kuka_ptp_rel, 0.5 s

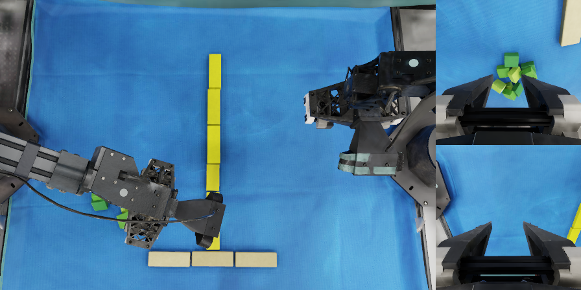R joints -8 -17 35 0 72 -98, 41 -220 164, 0 -1 -100, 0 100 -1, 47. L joints -16 17 15 -1 71 -2, -101 130 72, 6 21 -98, -97 24 -1, 43. Camera -158 8 801, 23 -2 -97, 0 -100 2

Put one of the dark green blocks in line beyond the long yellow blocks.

R: GRIP(47.9)
L: PTP_REL {A1 0.03, A2 0.96, A3 1.84, A4 0.00, A5 -2.79, A6 0.07}
L: GRIP(43.7)
